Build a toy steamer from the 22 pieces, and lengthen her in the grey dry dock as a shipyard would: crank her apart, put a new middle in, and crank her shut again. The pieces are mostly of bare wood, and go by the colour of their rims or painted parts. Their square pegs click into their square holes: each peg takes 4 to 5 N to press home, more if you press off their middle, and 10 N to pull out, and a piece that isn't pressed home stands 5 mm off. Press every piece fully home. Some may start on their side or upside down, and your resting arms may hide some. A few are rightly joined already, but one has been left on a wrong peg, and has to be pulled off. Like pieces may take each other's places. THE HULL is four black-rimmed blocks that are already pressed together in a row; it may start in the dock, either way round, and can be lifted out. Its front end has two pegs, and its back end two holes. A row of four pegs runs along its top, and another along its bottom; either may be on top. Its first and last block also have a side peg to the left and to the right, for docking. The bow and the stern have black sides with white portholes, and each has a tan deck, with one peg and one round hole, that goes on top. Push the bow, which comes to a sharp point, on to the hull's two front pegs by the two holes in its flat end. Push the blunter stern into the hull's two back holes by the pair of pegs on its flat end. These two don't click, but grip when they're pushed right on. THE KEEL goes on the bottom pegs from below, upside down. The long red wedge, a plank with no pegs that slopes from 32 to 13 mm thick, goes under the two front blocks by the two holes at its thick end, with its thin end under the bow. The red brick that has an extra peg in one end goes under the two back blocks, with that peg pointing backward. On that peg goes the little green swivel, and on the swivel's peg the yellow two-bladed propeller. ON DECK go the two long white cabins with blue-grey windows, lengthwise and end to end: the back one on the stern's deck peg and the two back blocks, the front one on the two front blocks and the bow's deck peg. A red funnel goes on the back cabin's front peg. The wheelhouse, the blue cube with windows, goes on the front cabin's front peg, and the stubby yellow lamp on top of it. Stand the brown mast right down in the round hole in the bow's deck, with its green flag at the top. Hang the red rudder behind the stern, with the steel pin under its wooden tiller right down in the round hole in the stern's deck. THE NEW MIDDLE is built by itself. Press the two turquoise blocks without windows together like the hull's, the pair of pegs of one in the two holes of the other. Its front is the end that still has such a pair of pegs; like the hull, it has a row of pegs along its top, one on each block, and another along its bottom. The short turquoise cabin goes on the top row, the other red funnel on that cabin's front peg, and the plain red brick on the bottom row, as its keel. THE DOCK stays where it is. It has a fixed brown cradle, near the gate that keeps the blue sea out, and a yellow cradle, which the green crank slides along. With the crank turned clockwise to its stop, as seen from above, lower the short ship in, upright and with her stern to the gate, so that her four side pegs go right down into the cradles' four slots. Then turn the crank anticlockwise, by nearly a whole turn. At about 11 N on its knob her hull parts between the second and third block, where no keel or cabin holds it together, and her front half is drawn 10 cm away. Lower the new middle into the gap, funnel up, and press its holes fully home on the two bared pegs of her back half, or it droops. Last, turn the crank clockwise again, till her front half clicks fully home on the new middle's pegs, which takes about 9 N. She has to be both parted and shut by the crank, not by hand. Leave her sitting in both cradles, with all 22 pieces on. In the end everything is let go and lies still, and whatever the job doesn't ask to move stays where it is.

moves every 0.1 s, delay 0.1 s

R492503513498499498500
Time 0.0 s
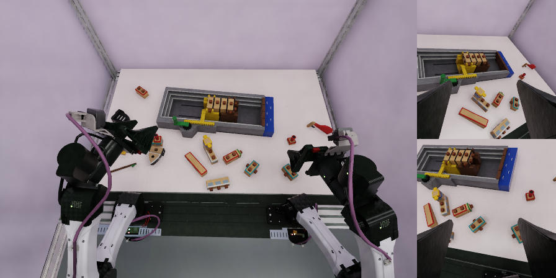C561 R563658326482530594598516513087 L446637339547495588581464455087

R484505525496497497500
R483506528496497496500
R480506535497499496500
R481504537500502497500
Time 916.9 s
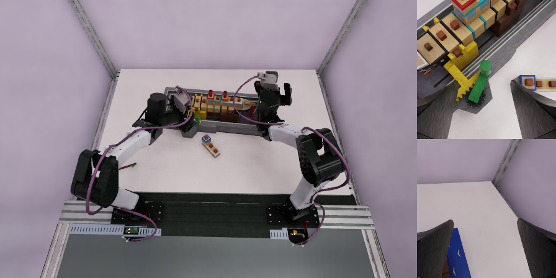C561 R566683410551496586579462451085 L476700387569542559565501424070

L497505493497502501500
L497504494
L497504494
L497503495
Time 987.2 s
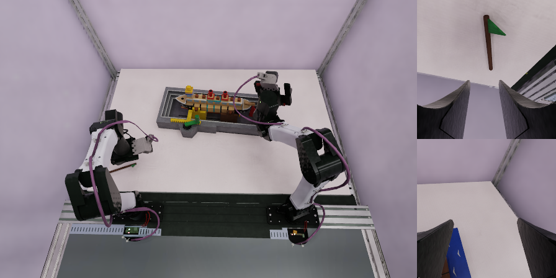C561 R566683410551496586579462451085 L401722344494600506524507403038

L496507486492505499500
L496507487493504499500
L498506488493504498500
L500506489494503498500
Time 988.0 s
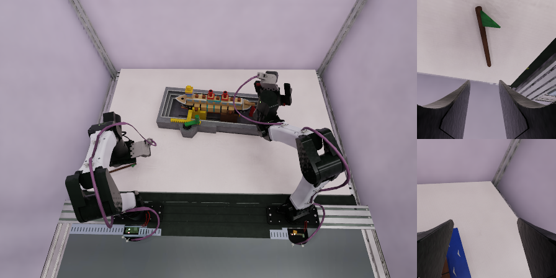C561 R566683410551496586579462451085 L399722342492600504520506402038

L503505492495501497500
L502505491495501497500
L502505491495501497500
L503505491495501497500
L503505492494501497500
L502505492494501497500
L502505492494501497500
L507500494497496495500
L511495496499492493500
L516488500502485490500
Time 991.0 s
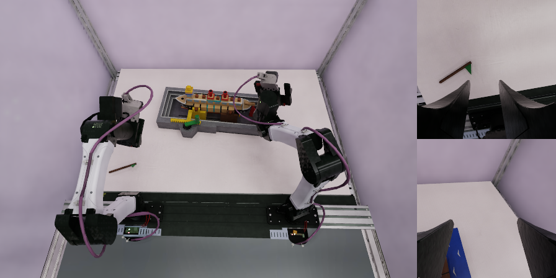C561 R566683410551496586579462451085 L424691354509584553598502480038

L504489512504495496500
L502491511503498497500
L502492511503499498500
L502492510503500498500
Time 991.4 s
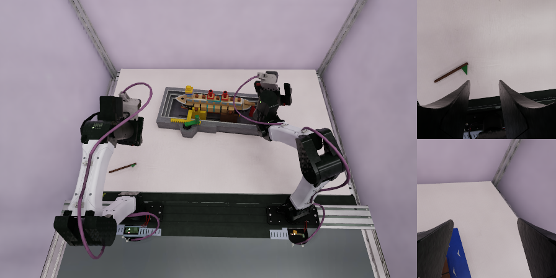C561 R566683410551496586579462451085 L424690354508584554599501484038

L502492510503500498500
L502492510503500499500
L502492510503500499500
L502492510503500499500
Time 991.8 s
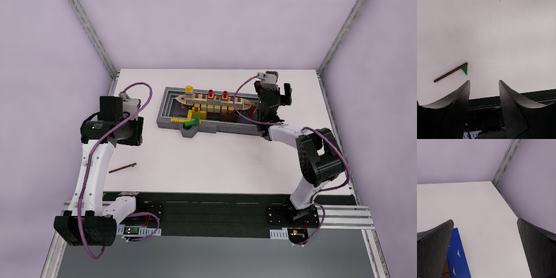C561 R566683410551496586579462451085 L424690355508584554599501485038

L502492510503501499500
L502492510503501498500
L503492510503501498500
L503492510503501498500
L499497508501506501500
L495502506498511503500
L490509502495517505500
L486516499492522507500
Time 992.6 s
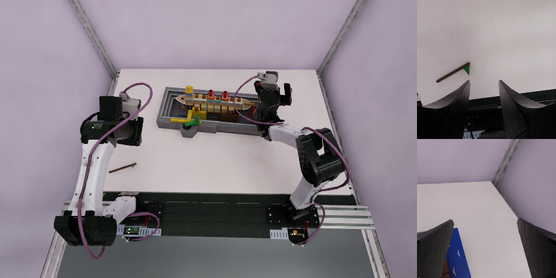C561 R566683410551496586579462451085 L422691355507584554598504481038

L486522495489526508500
L487526492487529508500
L488529490486530508500
L488531488485531507500
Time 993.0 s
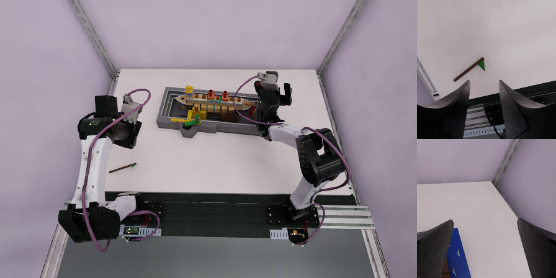C561 R566683410551496586579462451085 L417696353507589545591512461038

L488530488485531507500
L487530488485531507500
L487530488485530507500
L486530487485530507500
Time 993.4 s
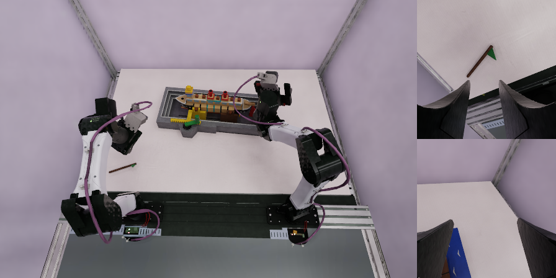C561 R566683410551496586579462451085 L412703350508594532577515438038

L484529487485529507500
L482529486485528508500
L482529486485528508500
L482529486485528508500
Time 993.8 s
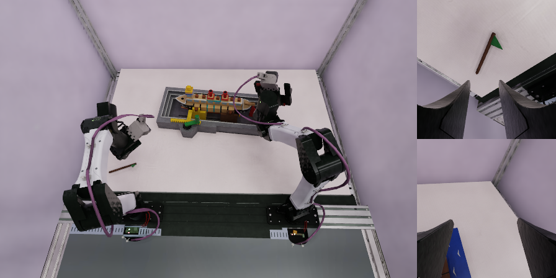C561 R566683410551496586579462451085 L408711346505598520558513420038

L487521490488521506500
L487519492489520505500
L488518493490518504500
L489519492490517504500
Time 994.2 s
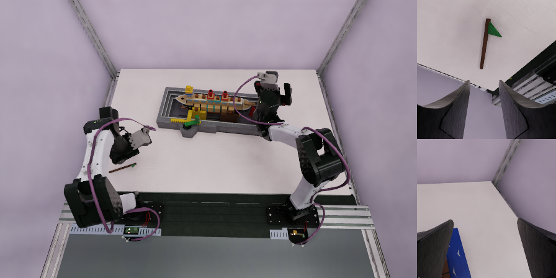C561 R566683410551496586579462451085 L404716343501599512541510410038

L492517493491513502500
L493514494492512502500
L494513495492510501500
L494514494491510501500
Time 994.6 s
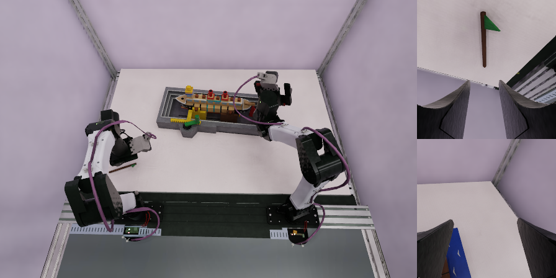C561 R566683410551496586579462451085 L401719342496600508531509405038

L494515493491509501500
L495514493492508500500
L496513493492507500500
L496512493492507499500
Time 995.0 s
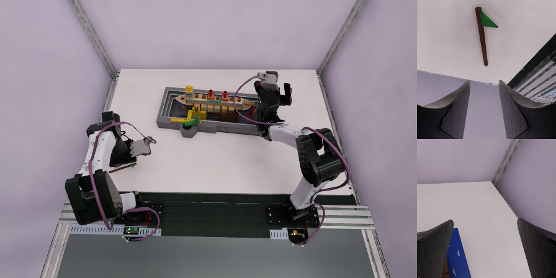C561 R566683410551496586579462451085 L400721341494600505524506403038

L498511494493505499500
L500510493493504498500
L501508494494503498500
L501508494494502497500
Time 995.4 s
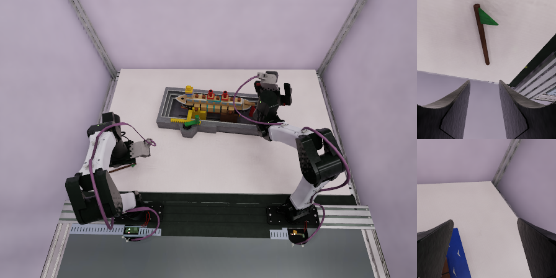C561 R566683410551496586579462451085 L399722341492600504521506402038

L502508494494502497500
L502508494494502497500
L502508494494501497500
L502508494494501497500
L502508494494501497500
L502508494494501497500
L502508494494501497500
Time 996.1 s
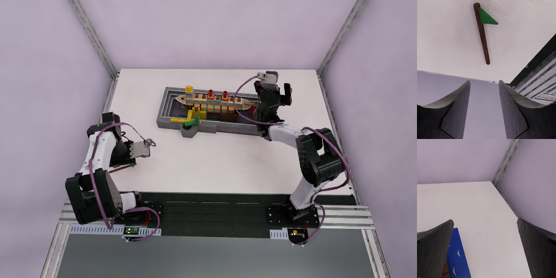C561 R566683410551496586579462451085 L399722341492600504520505402038

L502507494495501497500
L502504495497501497500
L502502495498501498500
L502501496
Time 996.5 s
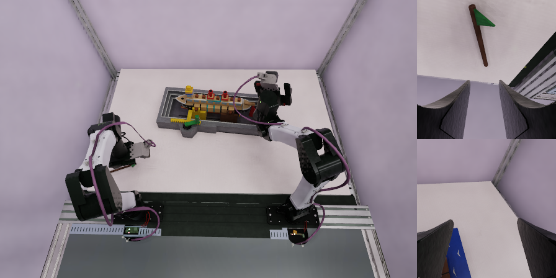C561 R566683410551496586579462451085 L398723340493600501520502402038

L503501496
L503501497
L503501496
L503501496
L503501496
L503500497
L503500497
L503500497
L503500497
L507495499501495496500
L511490502503490494500
L516484505507484491500
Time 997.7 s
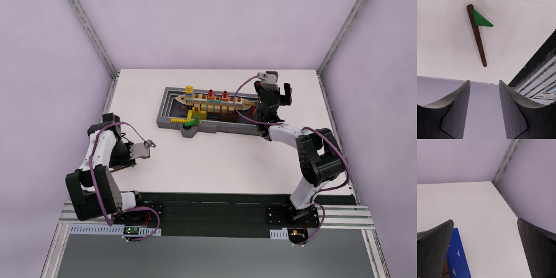C561 R566683410551496586579462451085 L399724339494600500521501402038

L520477511510479490500
L522471515513476489500
L524469516514474488500
L526469515514473487500
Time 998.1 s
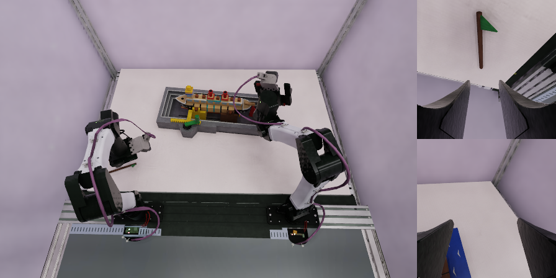C561 R566683410551496586579462451085 L403718342500600507540506408038

L527470514514473486500
L527470514514473486500
L527469515514473486500
L527468516514473486500
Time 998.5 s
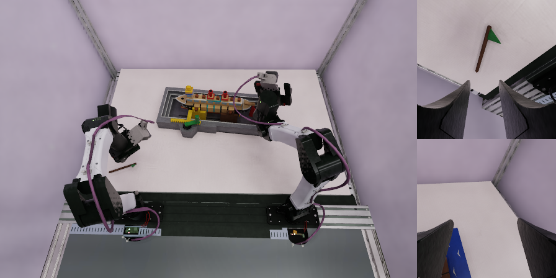C561 R566683410551496586579462451085 L408711345507598518561511422038

L527467518514473486500
L527467518515473486500
L527467518515472486500
L526466519516472486500
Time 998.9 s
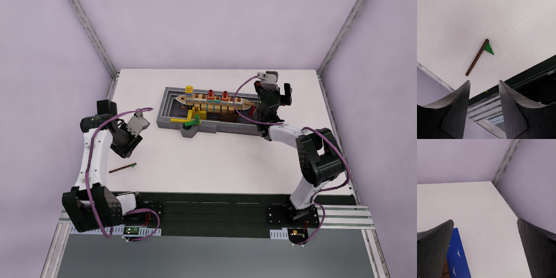C561 R566683410551496586579462451085 L414705348510595529579510439038

L525464522517472486500
L524463524518472486500
L524463525518473486500
L521464524518474487500
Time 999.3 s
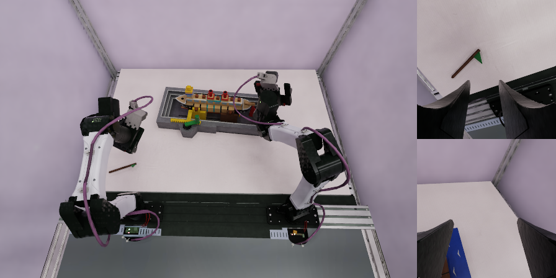C561 R566683410551496586579462451085 L420698351511591540592506461038

L518465523517476489500
L512469521515480491500
L508473520514484494500
L504477518512489496500
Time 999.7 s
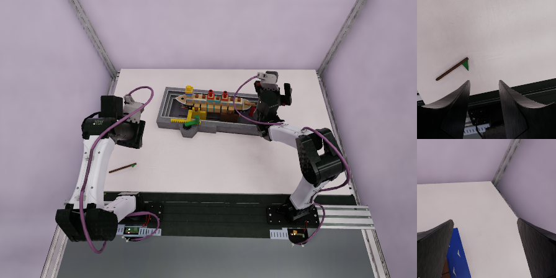C561 R566683410551496586579462451085 L424693353511587548598500478038

L503480517511493498500
L502481516511496498500
L501480515511497499500
L501481515510498499500
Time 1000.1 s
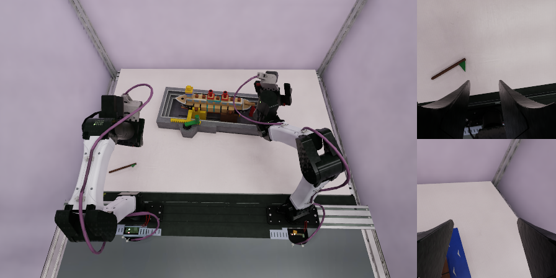C561 R566683410551496586579462451085 L424693353510587549598499482038

L501481514510498499500
L501481515510498499500
L501481514510498499500
L501481514510498499500
L501481514510498499500
L501481515510498500500
L501481514510498500500
L501483513509499500500
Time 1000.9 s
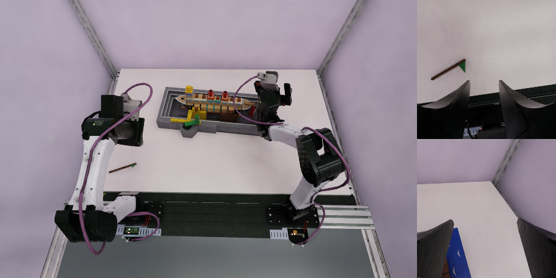C561 R566683410551496586579462451085 L424692354509586551599499483038

L501487511508499500500
L501488510507499500500
L501488510507499500500
L501488509506499500500
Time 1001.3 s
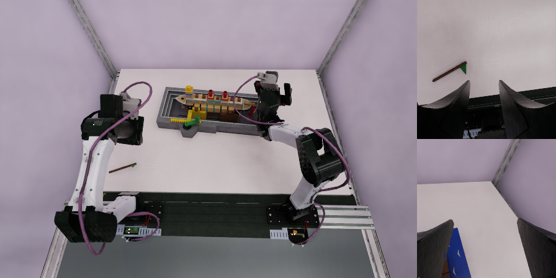C561 R566683410551496586579462451085 L424691355509585552599499484038

L501488509506500500500
L501489509506500500500
L501489509506500500500
L501489509506500500500
L501489509506500500500
L501489509506500500500
L501490508506500500500
L501492506505500500500
L501496503
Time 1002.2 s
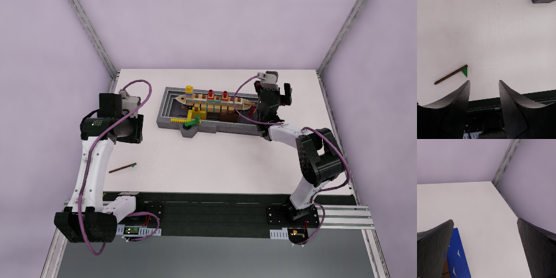C561 R566683410551496586579462451085 L424689357509583555599500484038

L501498502
hold
hold
hold
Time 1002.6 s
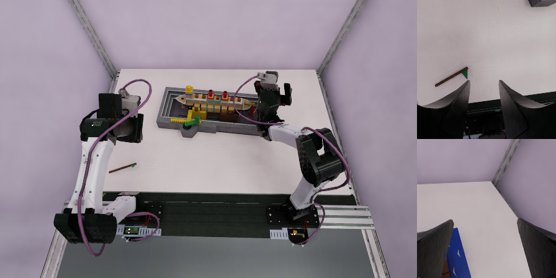C561 R566683410551496586579462451085 L425688357509582557599500484038

hold
L496505498498504502500
L492510495495509504500
L487517492492516507500
L483524488489521509500
L483530485486525510500
L485534482484528510500
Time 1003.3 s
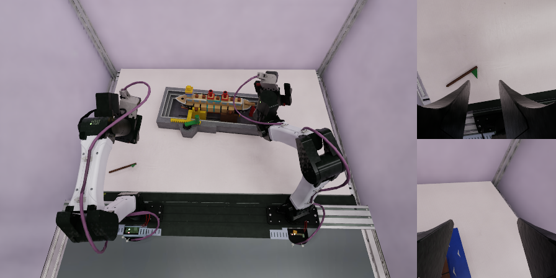C561 R566683410551496586579462451085 L420690357508584553596508472038

L486537479483529509500
L486538477482529509500
L486537477482529509500
L486536477482529508500
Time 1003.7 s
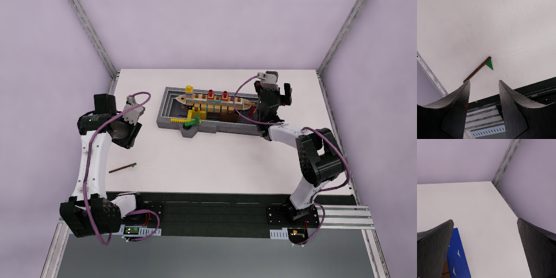C561 R566683410551496586579462451085 L415698354509591541585515449038

L486536477482529508500
L484536475482529508500
L483536475482529509500
L482535474482528510500
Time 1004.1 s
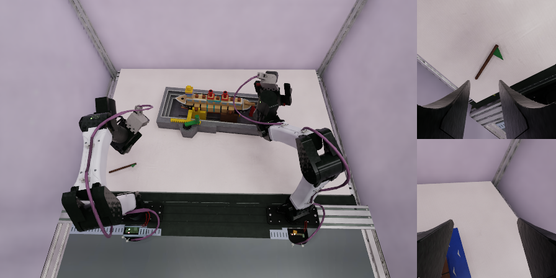C561 R566683410551496586579462451085 L410706351508595529568516429038

L481534474481528510500
L481534474481527510500
L486526478485521507500
L488525478485519506500
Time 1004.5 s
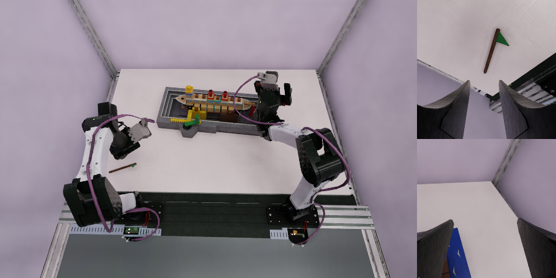C561 R566683410551496586579462451085 L405713347503599516548513413038

L489522481487518505500
L489523480487516505500
L491521481488513503500
L493518481488511502500
